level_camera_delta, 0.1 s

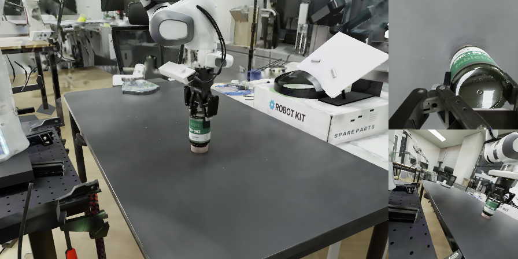R 19 345 907, -1 100 0, -55 -1 83, 63. Camera 435, 0 38 93, 100 0 0

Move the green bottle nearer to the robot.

R497491503500500500460
